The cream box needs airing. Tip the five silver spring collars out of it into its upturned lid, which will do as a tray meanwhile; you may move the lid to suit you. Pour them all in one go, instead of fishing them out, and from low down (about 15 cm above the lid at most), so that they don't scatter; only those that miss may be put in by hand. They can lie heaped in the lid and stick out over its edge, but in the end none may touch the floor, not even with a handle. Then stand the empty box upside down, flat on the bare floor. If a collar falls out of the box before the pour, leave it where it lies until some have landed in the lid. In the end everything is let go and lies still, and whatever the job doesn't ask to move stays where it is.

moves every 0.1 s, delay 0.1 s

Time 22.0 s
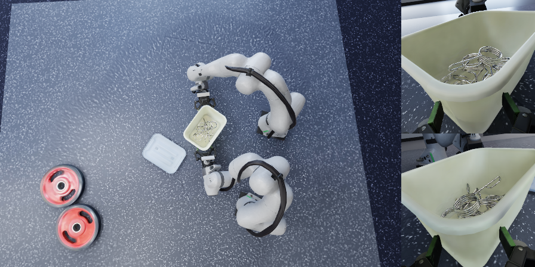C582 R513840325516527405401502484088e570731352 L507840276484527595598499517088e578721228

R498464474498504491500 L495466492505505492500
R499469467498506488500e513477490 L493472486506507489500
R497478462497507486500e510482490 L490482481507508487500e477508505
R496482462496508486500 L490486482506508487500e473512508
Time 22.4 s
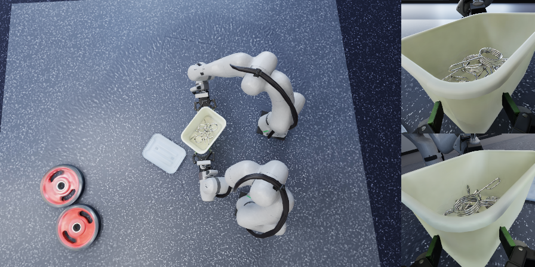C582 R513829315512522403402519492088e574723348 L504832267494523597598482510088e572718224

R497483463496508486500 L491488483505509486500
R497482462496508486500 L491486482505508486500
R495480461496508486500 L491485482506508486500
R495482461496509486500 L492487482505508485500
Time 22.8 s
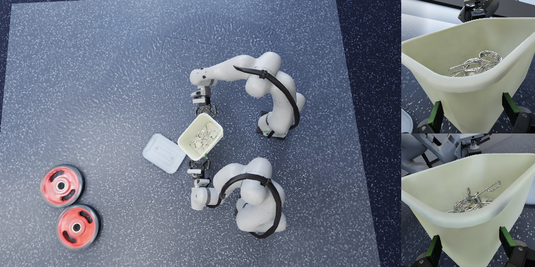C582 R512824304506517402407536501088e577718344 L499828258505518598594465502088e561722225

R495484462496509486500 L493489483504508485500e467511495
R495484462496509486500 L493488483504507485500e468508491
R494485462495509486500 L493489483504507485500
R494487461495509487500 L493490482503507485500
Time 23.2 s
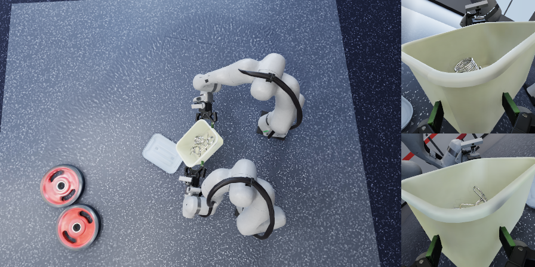C582 R511818292496511401417555509088e580713339 L495825247516513598584446494088e547726222

R493489462495509487500 L494492482502508485500
R493489462495509487500 L495491483502507485500
R494490464495509488500 L496492485502507486500e475509486
R494492468496508490500 L498493488502506488500e480507487
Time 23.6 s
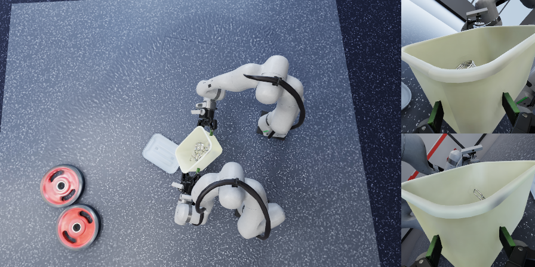C582 R510814280485506401430570515088e583710334 L491824237525509596571430488088e536731219

R494494473497506492500 L499494492502505490500
R495496482498503496500 L501494500502503494500
R495496485498503497500 L503495502502503496500
R495495485498503496500 L503493502502503495500
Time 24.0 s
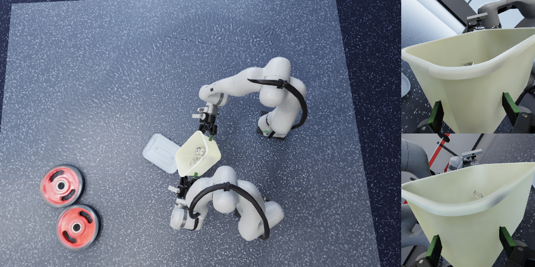C582 R509813274478504402438577517088e585707331 L489823232528507596563424487088e530734215

R495494482498503495500 L502492500502504494500
R496495482499502496500 L502492500502503495500
R496496484498502497500 L503493502502503496500
R497497485498502497500 L504493502502503496500
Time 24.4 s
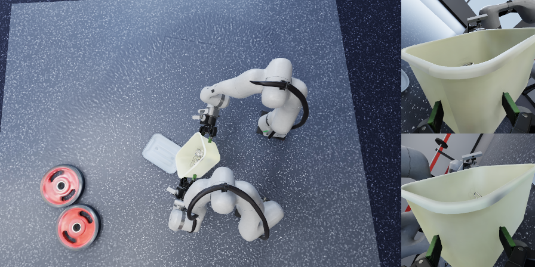C582 R509812271475503403442580517088e586706329 L488823229530506595559420486088e528735214

R496496484498502497500 L503493502502503496500
R496496485499502497500 L503492503502503496500
R497497488 L504493505503502497500
R497498491 L505494508503502499500
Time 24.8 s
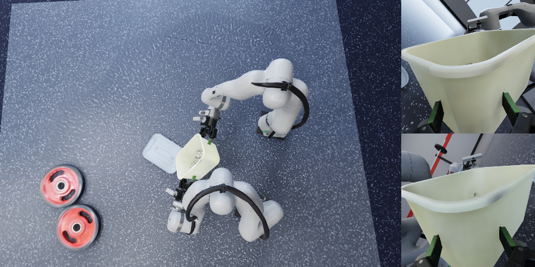C582 R509811269472502404445582518088e587706328 L488822227531505595556418486088e527736213

R497499492 L505495509503502499500
R497499492 L505494508502502499500
R497499492 L505494508502502499500
R497499492 L505494508502502499500
R497499492 L505494508502502499500
R497499492 L505494508502502499500
R493495493498500497500 L503491509502501495500
R490491494497501493500 L501488510501500492500
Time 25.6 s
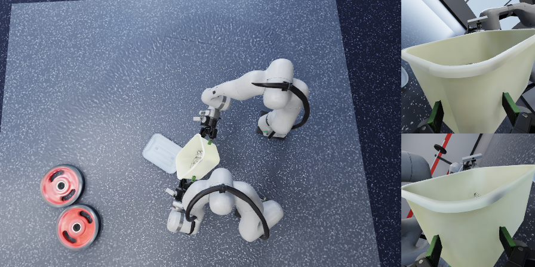C582 R508810269472502404448584517088e587705328 L487822228531505595553416487088e527736212

R482487496494502488500 L496485511500499486500
R479486497493503485500 L493484512499498483500
R476490497493503484500 L490487513499497482500
R477494497493503484500 L489490514499496482500
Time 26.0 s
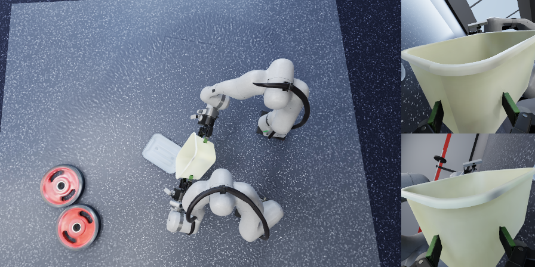C582 R500806272467500406469594511088e586706328 L483819229527502596533406493088e527734211

R475501497493503484500 L488497514499496482500e499494493
R475505497493503484500 L487501515499497483500e497496493
R474508497494503485500 L486504515499497484500
R475508496495503485500 L485503515498497484500
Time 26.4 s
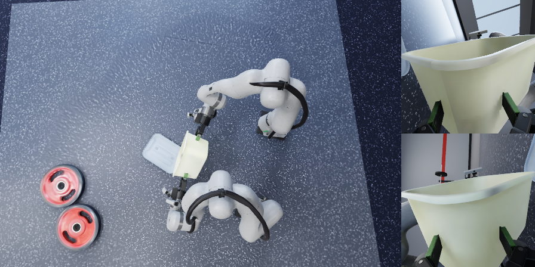C582 R492808274462499408489599504088e584708330 L477822231521502598513401499088e526734209

R478506495496502487500 L488500514499498486500
R481503494496501489500 L490498513499499489500
R484500493497501492500 L492494512500499491500
R486499493497501493500 L494493512500499492500
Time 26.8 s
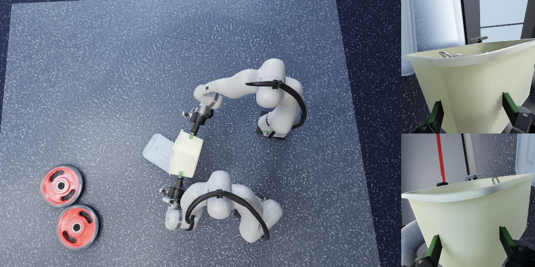C582 R485810276458501409505600499088e581710331 L472824233518504598496400505088e525735209

R489498493498501494500 L496492512501500493500
R490498493498500495500 L496492512501500495500
R490499492498500495500 L496492511501500495500
R490499492498500495500 L497492511501499495500
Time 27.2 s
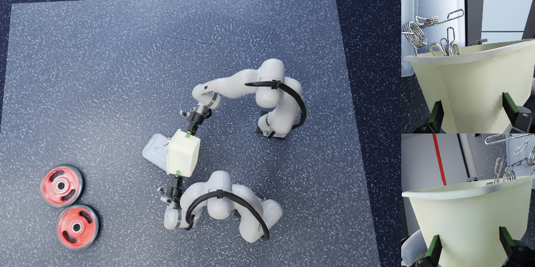C582 R480810278457502410514599496088e580711331 L469823234516505599487401507088e525734208

R490498492498500495500 L497491511501500495500e504492497
R491498492498500495500 L496491512501500495500e504492497
R491498492498500495500 L496492511501500495500
R491499491498500495500 L496492511500500495500
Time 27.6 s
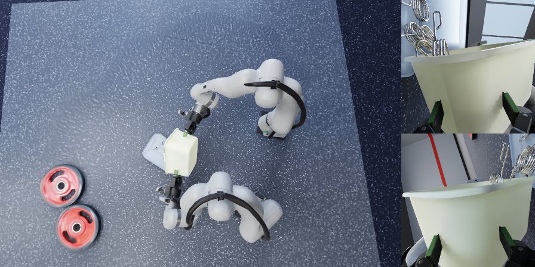C582 R477809279455503411520598494088e579711331 L467822234514506599481402508088e526733207

R491499491499500496500 L496492511500500495500
R491499491499500496500 L496492512500499495500
R491499491499500495500 L496493512500499494500
R491500492498500494500 L496493512500499494500
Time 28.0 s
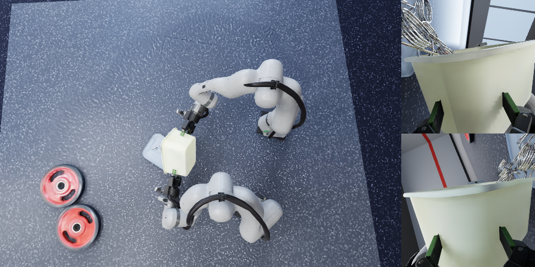C582 R474808280454506411528596492088e579712331 L465821235513507599473404511088e526731207

R489500492498500494500 L494492513500499494500
R488500492498500493500 L492492513499499493500
R486500493498501492500 L490492513499499491500
R485500493498501491500 L489493514498499491500
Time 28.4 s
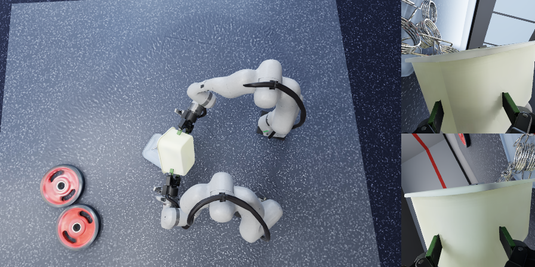C582 R469808281452508412536593489088e578712331 L461821236511510599464407513088e527730207

R482501494497501489500 L487493515498498489500
R479501495497501488500 L485493515497498488500
R477501496497501487500 L482492516496498488500
R476501497498501486500 L479492517496498488500e503495498
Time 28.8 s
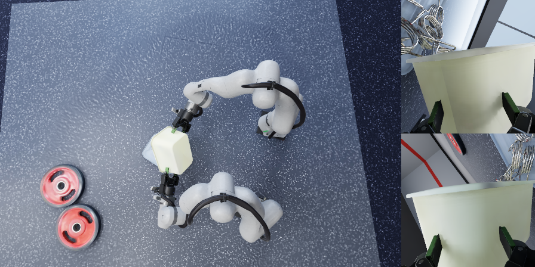C582 R460808284450513414553583482088e576714331 L454820238510515598447417518088e528729207

R474499497498501486500 L478490518495497487500e503494497
R474497497498500486500 L479488517496498487500
R476487496497500486500 L480477516496498488500
R477479496497500486500 L481469517496499488500
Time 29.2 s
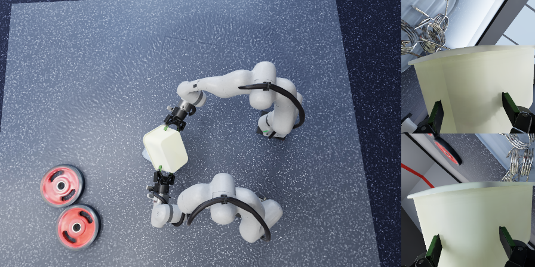C582 R450806287451520415566572478088e574716330 L446816241509521597434428521088e529727205

R480467495498500488500 L483457516495498489500
R483461494499500489500 L486452515496499490500
R487458493499500490500 L490450514497499490500e515477487
R489459492499499490500 L491451514497499490500e513479485
